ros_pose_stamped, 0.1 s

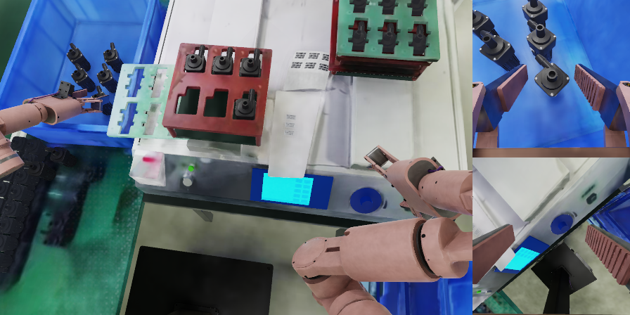R 390 -454 255, 29 -1 -96, -67 -72 -19, 81. L 587 253 112, 65 -13 -75, -19 -98 0, 60. Camera 202 -239 875, 31 11 -94, 14 -99 -7
right_pose: {position: {x: 0.3898, y: -0.4538, z: 0.2552}, orientation: {x: -0.916, y: 0.374, z: -0.138, w: 0.050}}
right_gripper: {position: 0.0814}
left_pose: {position: {x: 0.5871, y: 0.2532, z: 0.1117}, orientation: {x: 0.930, y: -0.091, z: 0.353, w: 0.034}}
left_gripper: {position: 0.0596}

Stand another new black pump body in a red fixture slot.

right_pose: {position: {x: 0.3897, y: -0.4536, z: 0.2551}, orientation: {x: -0.916, y: 0.374, z: -0.138, w: 0.050}}
left_gripper: {position: 0.0610}
